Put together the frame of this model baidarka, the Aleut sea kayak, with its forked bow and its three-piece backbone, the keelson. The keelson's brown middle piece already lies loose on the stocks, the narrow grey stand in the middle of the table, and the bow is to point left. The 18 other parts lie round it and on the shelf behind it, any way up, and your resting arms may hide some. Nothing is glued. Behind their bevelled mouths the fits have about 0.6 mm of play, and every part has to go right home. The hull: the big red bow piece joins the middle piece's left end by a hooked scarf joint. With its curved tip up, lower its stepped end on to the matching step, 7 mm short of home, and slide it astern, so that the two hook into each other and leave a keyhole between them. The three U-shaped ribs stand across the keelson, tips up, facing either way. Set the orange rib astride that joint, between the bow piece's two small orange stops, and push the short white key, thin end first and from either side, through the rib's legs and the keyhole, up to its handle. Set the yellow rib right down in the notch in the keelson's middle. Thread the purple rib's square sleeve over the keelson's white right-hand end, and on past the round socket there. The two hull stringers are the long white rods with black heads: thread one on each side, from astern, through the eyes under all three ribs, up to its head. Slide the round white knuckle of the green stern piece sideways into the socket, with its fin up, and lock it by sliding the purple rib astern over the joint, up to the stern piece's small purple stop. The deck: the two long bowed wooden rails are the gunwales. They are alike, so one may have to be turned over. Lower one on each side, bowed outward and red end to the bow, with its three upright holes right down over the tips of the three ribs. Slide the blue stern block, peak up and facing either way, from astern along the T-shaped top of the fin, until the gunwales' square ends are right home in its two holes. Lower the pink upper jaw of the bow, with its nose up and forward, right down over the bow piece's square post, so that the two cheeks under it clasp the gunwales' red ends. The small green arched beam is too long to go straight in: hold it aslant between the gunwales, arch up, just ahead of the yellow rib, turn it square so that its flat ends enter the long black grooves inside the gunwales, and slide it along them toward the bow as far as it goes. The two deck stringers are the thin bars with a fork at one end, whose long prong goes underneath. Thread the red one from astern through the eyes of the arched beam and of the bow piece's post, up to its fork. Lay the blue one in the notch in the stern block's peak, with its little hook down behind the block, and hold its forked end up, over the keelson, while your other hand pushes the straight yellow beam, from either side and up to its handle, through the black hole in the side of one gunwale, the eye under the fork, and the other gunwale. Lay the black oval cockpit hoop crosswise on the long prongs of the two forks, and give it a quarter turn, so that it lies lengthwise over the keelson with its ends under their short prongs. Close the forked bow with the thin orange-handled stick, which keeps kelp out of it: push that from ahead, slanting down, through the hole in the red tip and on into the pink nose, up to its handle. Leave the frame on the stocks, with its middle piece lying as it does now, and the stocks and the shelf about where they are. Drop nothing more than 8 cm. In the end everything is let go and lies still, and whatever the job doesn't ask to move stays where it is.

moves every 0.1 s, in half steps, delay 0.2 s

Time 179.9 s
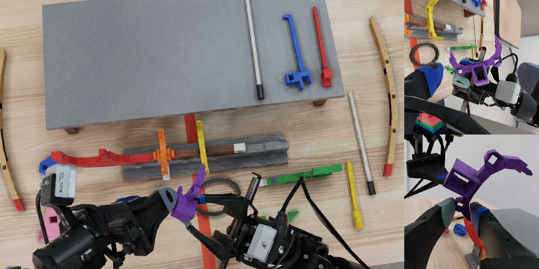C575 R492662269410466529536482591018e565637229 L487650270567543561557418496070e461634187

R515502506534488486490 L515506492526524514478
R515504506534488484490 L515508492526522514491
R517502510534488484490 L517504492529522512500e498500502
R515500510534488484490 L517504492528522514500
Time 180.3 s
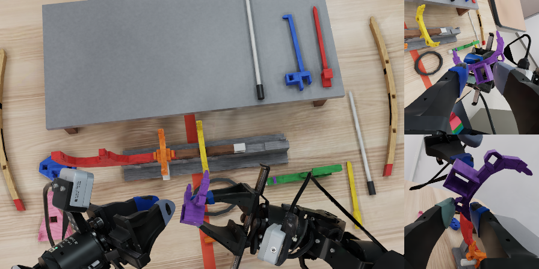C575 R495663269405471514526457587018e567635234 L490650269572538558562427471027e459634186

R515500512534488486490 L517504492526522514500
R515500510534488486490 L517502494527524512500
R513498510534488486490 L515502494529524512500e469496508
R515500512534488484490 L515502496530522514500e462494509
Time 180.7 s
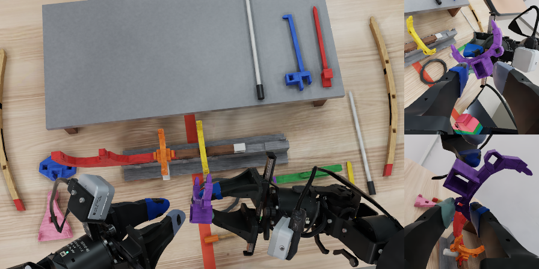C575 R498664271402480500513436576018e570632239 L494651267578534553561441448026e458633186

R513496512536488485490 L517504492528524514500
R510496513536488487490 L519502494527524512500
R511496511534488486490 L517504494528524514500
R510498513534488486490 L517504492528526514500e427474531
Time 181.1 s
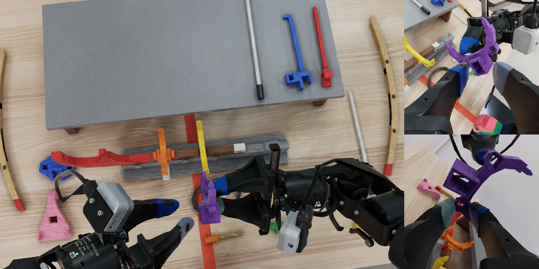C575 R501664272401493488499419559018e573629243 L496652265582532547557460428026e451632188

R512498514534488486490e518470529 L517502490528526514500e439478534
R512496514534488484490e519470527 L515504494528524514500
R513498510534486484490 L515504496526522514500
R511496511534488486490 L515504496526522514500
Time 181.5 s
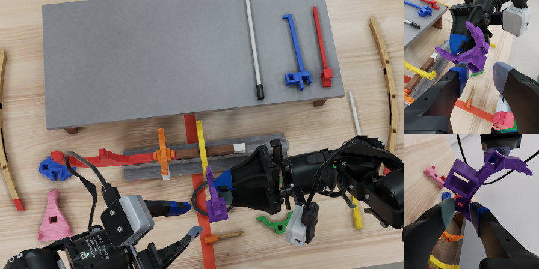C575 R504664274402507479485409538018e576625247 L500652264587531539546482413026e439628194

R510496513534488486490 L522504499525520511500
R511496511532488488490 L526506503517516508500e487500535
R505494509521492493490 L518504504510510503500e482496532
R505496507521492491490 L505502505506504503500
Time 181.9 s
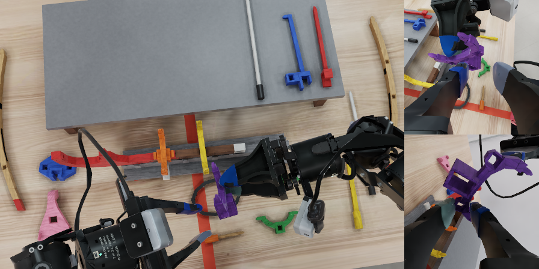C575 R506664277406523474473405514018e579620250 L504654263589533532533501406026e435627198

R509498509530490488490 L499504504
R511496511534488488490 L497500504
R511496511532488488490 L497500504e475482521
R505496507521492493490 L497500506e471476524
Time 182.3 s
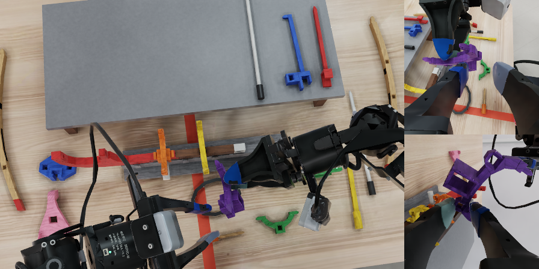C575 R508664278411536473464407494018e581617251 L505654263590533530530504405026e433627202

R505494507521492493490 L497502504
R509498507526490489490 L499498504
R507496509521494493490
R499494504508498499490 Le480480517
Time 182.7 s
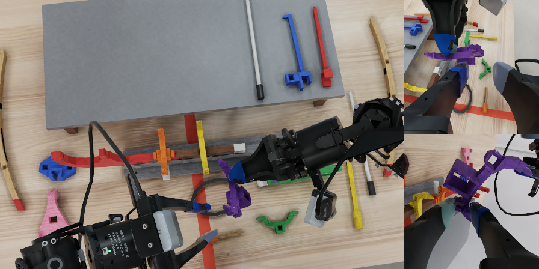C575 R510664280416547475458412476018e583615252 L505654263589533530530505405026e431624204

R498496500 Le480482517
hold
Re499508496
Re499508496
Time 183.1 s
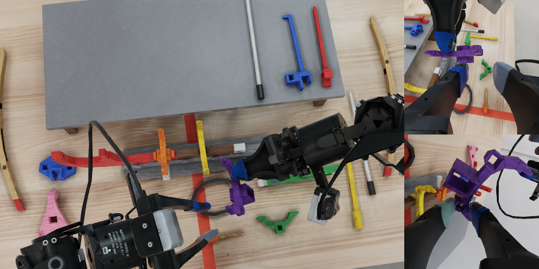C575 R511664280417550476457415470018e584613252 L505654264589533530530505405026e429623206

hold
R497502494
R499502496
hold
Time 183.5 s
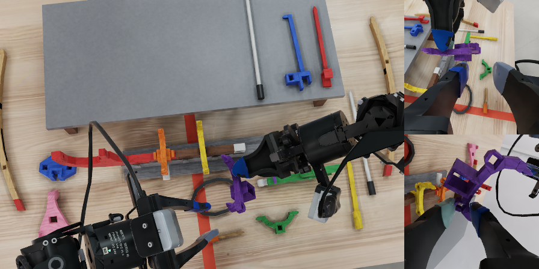C575 R511663281417551477457415469018e584614251 L505654264589533530530504405026e429623206

hold
hold
hold
hold
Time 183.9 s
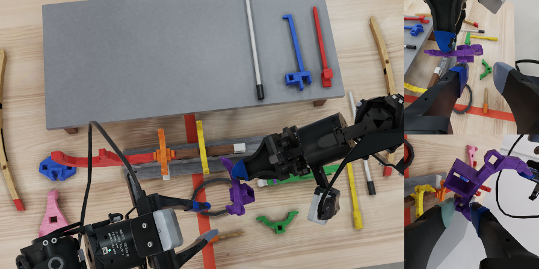C575 R511664280417550476457415470018e584614251 L505654264589533530530505405026e428623206

hold
L511504506
L521506511
L525506511498500500500
L519506511e503506525
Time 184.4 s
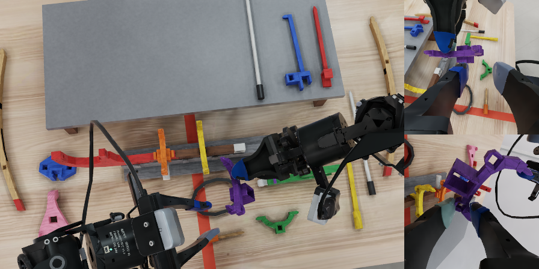C575 R511664280417550477457415470018e584614251 L506654264589533530530504405026e429623207

L515506508e497500524
L514508504
L514508504
L516506504
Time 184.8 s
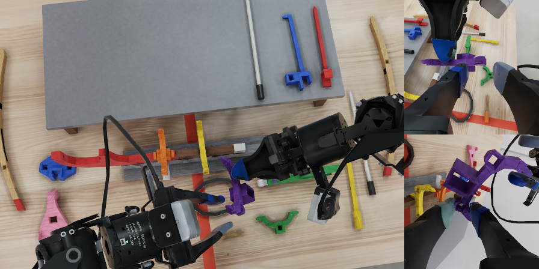C575 R511664280417550477457415470018e584614251 L510656266589533530530504405026e430625211

L513506506
L508504503500500502474e498500514
L504504503500498502474e494496511
L500502500500500502487
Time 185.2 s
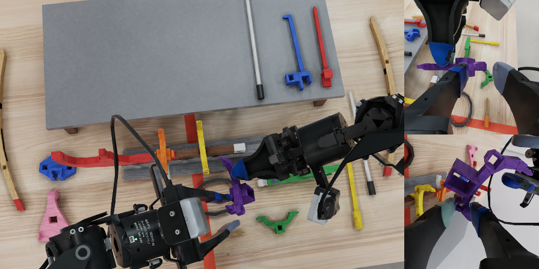C575 R511664280417550477457415470018e584614251 L512656267590533530531503405020e432627212

L500502500500500500491
L500502500500500502491
L500502500500500502491
hold
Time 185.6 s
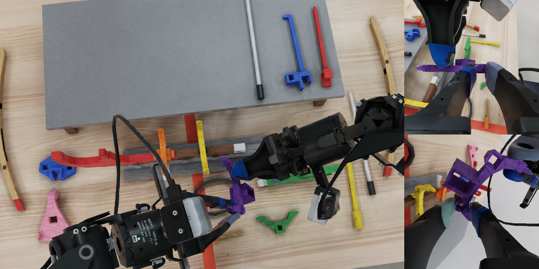C575 R511664281417551477457415470018e584614251 L513656267589533530531503405009e431626213

hold
hold
hold
R500500500500500500514
R500500500500500500514
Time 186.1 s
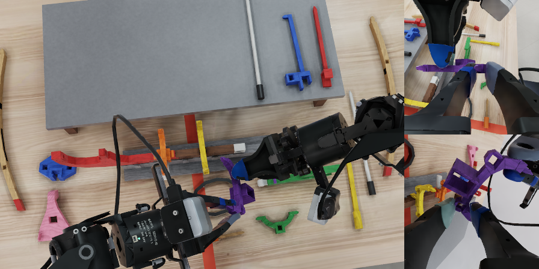C575 R511664281417551477457415470018e584614251 L513656267589533530531503405009e431626213

R500500502500500500511
hold
hold
hold
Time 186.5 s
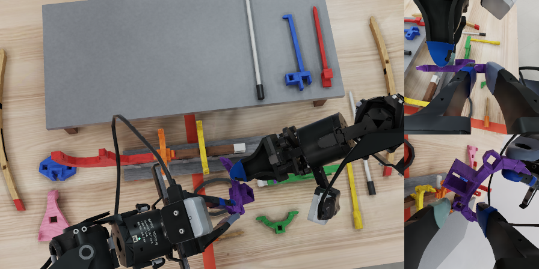C575 R511664280417550476457415470031e584614251 L513657267589534530531504405009e431626213

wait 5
R525484507
R551470515
R544476518
R524486513492512497500
R518492504478522497500
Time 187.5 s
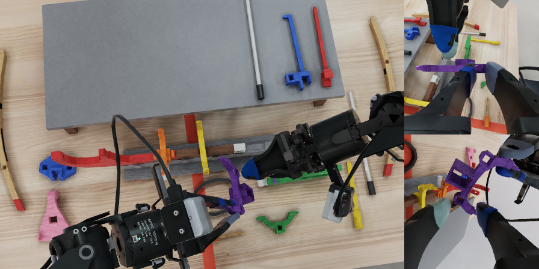C575 R516661281417550475457415470031e586612250 L513657267589534530531504405009e431626213

R522500499472528496500 Le493492509
R521506495472528496500 Le491492511
R519508490472528496500
R517508492472528498500
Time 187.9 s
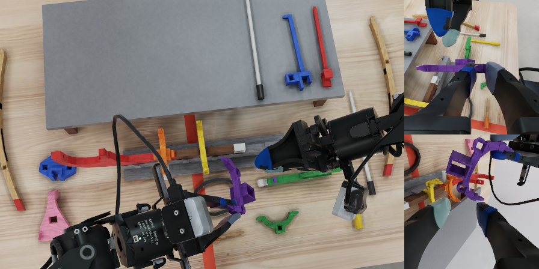C575 R520659282414548481453412490031e589610248 L513657267589534530531504405009e431626214

R517512490472528498500
R515514490472528496500
R516514488470528496500
R514512488470526496500
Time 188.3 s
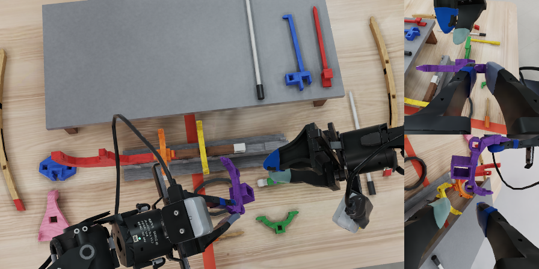C575 R523661281412546489453413517031e592609245 L513657267589534530531504405009e430625214

R515514490472526496500
R515512490472528496500
R516514488470528496500 L477490493
R514514488472528496500 L454482484e461454487
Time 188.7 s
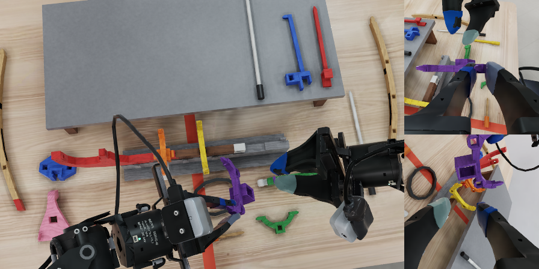C575 R525664279411546496457420543031e594607241 L513657267589534530531504405009e430624214

R514514488472528496500 L464500499507502511491e476470501
R514514486470526496500 L490524517511504522491
R514512488472524496500 L520536535513502524491
R513512490476522497500 L535544543513502526491
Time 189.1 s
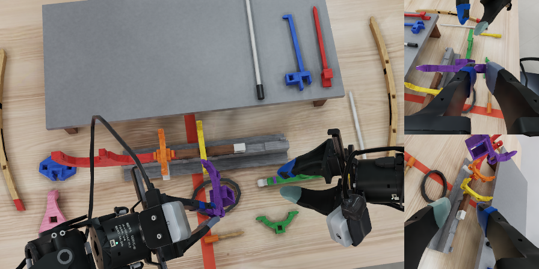C575 R528666278412547505467432566031e596606238 L506656267587538531530508405009e426620214

R511510491482516498500 L536534533510502519491
R511510491482518496500 L534534535510502519491
R511510491478522497500 L535542539511502524491
R509508489482516498500 L534534533510502519491
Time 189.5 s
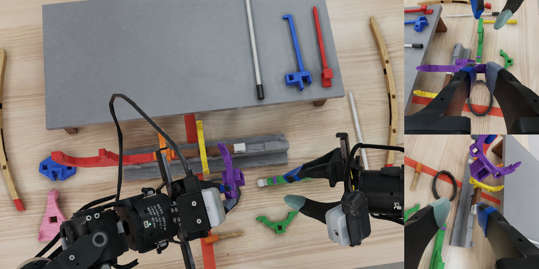C575 R530668276413549510477444579031e597604236 L512664274581549533526520406009e433627221

R509510489482516496500 L534534533510502519491
R511510491478520497500 L535542539511502524491
R509510489480516497500 L534534533510502519491
R511510489482516496500 L532538532510502519491
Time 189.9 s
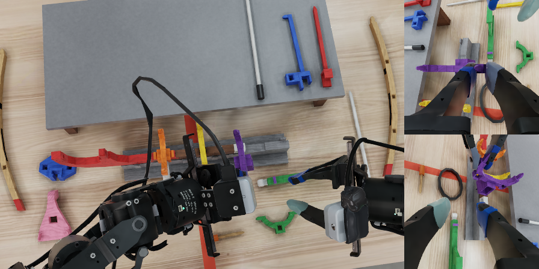C575 R532670275416552515489455589031e598603235 L518672280573558536521531407009e441631227

R511508491480518497500 L530544534511502522491
R509508491482516498500 L530538532509502521491
R509510491482516498500 L514538520504500515491
R509508491482514498500 L502536512503500506491
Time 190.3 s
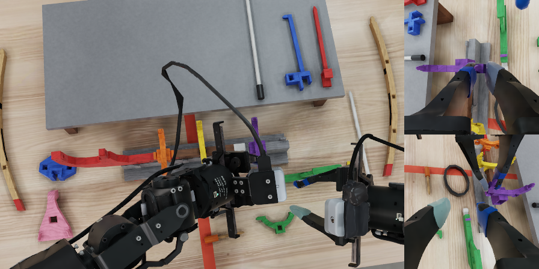C575 R533672273418555519500468595031e598602234 L525679287565565539514540409009e450634234

R509508491484512496500 L497536504501500504491
R507506493488510496500 L497528504501500504491e517508494
R505504493492506497500 L504514501e515508492
R507506493488512498500 L503508496
